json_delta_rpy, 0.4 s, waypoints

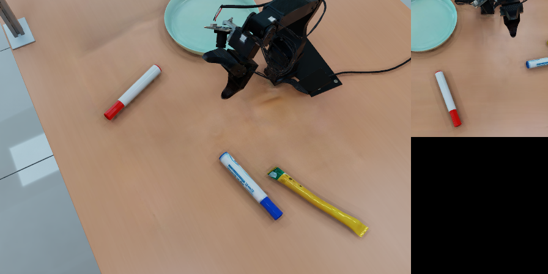R 147 41 121, 63 15 -77, 78 -9 62, 76. Camera 306 280 539, -23 -39 -89, -87 50 0

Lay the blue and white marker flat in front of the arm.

{"arm": {"position": {"x": 4.8, "y": 18.7, "z": -13.8}, "rotation": {"roll": 0.4, "pitch": 4.0, "yaw": 1.9}, "grip": 0.45}}
